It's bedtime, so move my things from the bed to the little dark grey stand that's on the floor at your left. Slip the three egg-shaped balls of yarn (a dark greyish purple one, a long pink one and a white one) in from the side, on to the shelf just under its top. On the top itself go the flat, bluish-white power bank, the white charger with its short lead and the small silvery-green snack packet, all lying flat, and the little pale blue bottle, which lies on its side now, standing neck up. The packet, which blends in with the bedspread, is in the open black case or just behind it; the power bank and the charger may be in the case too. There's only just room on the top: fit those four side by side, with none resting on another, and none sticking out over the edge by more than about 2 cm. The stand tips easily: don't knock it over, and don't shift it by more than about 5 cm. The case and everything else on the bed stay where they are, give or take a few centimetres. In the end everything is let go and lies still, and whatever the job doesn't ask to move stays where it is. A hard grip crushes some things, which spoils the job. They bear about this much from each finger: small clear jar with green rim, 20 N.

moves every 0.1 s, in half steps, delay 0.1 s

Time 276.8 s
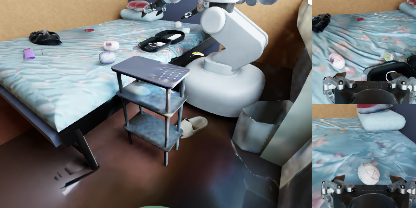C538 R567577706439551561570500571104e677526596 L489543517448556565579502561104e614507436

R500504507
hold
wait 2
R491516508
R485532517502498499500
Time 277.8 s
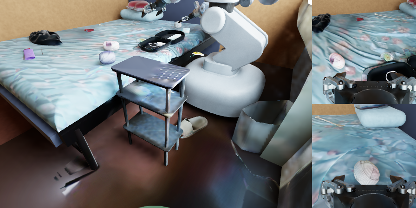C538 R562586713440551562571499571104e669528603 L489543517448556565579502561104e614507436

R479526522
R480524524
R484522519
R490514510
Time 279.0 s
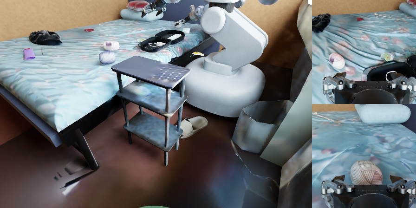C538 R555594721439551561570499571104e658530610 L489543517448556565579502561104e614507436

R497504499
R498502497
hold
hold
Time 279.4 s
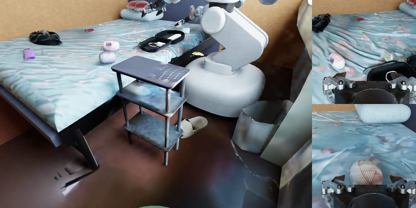C538 R555595721439551561570499571104e658530611 L489543517448556565579502561104e614507436

hold
R497500499500500500492
R497500499500500500492
R500500500500500500484
R500500500502500499484
R500500500502500499484
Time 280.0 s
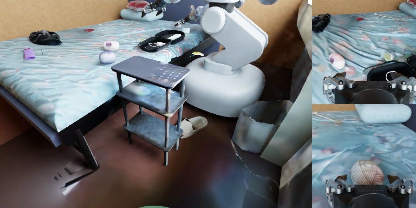C538 R554595721439551561570499571091e657530610 L489543517448556565579502561104e614507436

R500500500500500500484
R501500502500500500484
R501500502500500500484
R500500500500500500484
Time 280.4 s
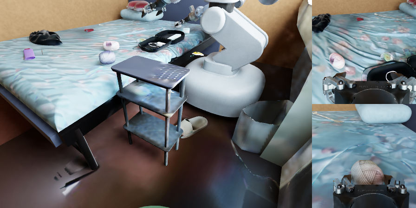C538 R554595721439551561570499571071e657530610 L489543517448556565579502561104e614507436

R500500500500500500484
R500500500500500500484
R500500500500500500492
R500500500500500500492
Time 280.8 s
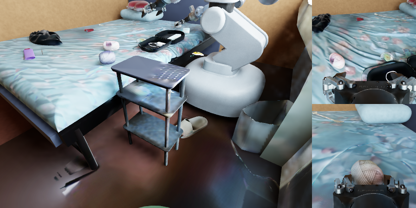C538 R554595721439551561570499571069e658530610 L489543517448556565579502561104e614507436

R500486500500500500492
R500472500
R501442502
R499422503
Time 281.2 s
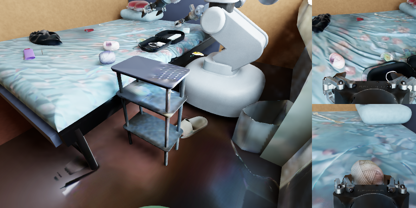C538 R554592721439552560570499571069e659530610 L489543517448556565579502561104e614507436

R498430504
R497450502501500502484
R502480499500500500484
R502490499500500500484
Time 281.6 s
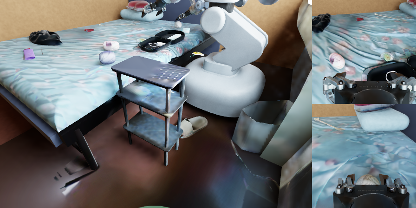C538 R554580721439551560570499571054e662528611 L489543517448556565579502561104e614507436

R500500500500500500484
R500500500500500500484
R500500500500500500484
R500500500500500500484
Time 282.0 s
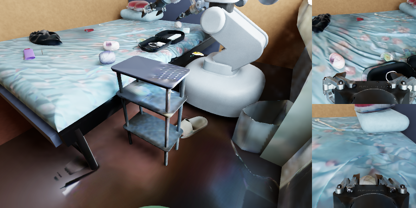C538 R554580721439551560570499572032e662528611 L489543517448556565579502561104e614507436

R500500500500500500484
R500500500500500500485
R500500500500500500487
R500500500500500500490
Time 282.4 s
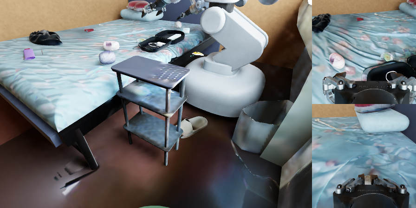C538 R554580721439551560570499572012e662528611 L489543517448556565579502561104e614507436

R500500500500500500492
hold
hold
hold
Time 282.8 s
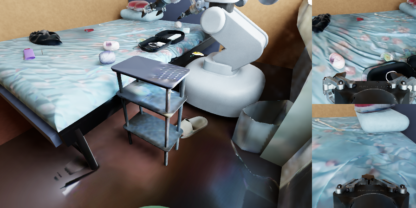C538 R554580721439551560570499572000e663528611 L489543517448556565579502561104e614507436

R513498491499498498540
R526498482498494497540
R539496476497492495540
R539494476495492493540
R533494477497492495540
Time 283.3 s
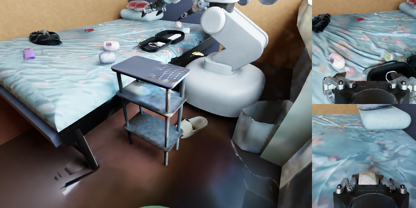C538 R559580717438554557567499574044e668526610 L489543517448556565579502561104e614507436

R526494482498494497540
R523498484496494498538
R512496489497496499524e523480509
R513496494499498498512e521482510
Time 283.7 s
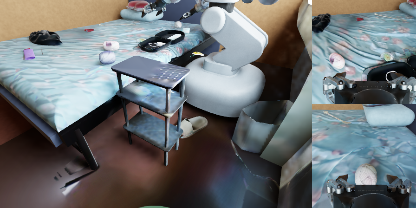C538 R564579714437557553564499577095e675522609 L489543517448556565579502561104e614507436

R510498490
R510500490499498498500
R510498493
R511498495499496498500
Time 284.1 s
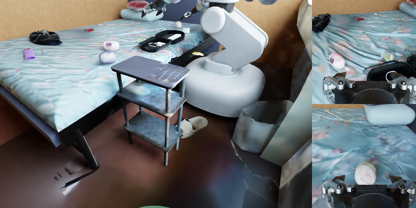C538 R567578712436557552563499578103e678520610 L489543517448556565579502561104e614507436

R510498493e518482509
R508498497
R502500496
hold
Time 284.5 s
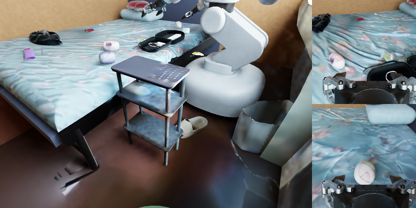C538 R568578712436558550561499579103e680518611 L489543517448556565579502561104e614507436

hold
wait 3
R489516505500504500500
R481530511500508500500
R470546516499510498500
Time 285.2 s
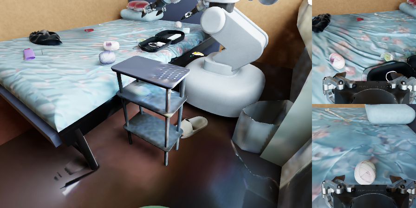C538 R567580712437558551563499578103e678519611 L489543517448556565579502561104e614507436

R468550524499510498500
R475534517500506500500
R482526520
R481526522
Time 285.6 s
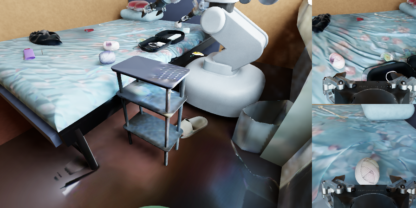C538 R561587715440558555567499575103e670524612 L489543517448556565579502561104e614507436

R480524521500502500500
R484522516
R490514510
R492510510
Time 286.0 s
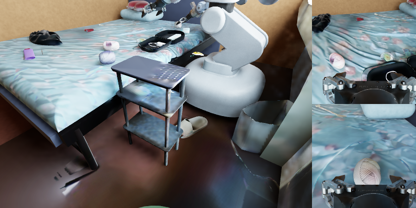C538 R558591719440558555567499574103e664526614 L489543517448556565579502561104e614507436

R491510508
R491510508
R493510507
R493510507
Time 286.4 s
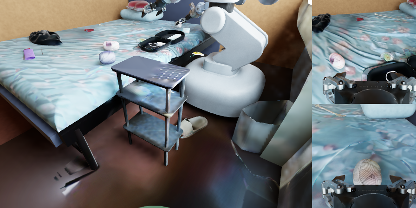C538 R556593720440558555567499574103e662526616 L489543517448556565579502561104e614507436

R493510507
R493508507
R495506503
R498502501
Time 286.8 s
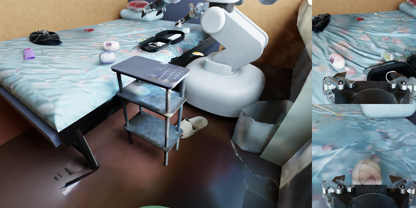C538 R555594722440558555567499574103e660526617 L489543517448556565579502561104e614507436

hold
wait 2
R500502500500500500492
R500502500500502500492
R500500500500502500484
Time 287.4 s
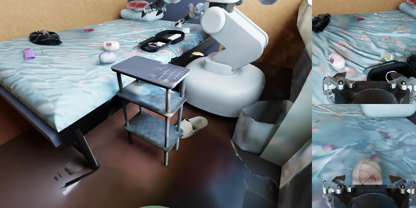C538 R555595721441558555567499574100e660526617 L489543517448556565579502561104e614507436

R500498500500500500484
R501498502500500500484
R501500502500500500484
R500500500500500500484
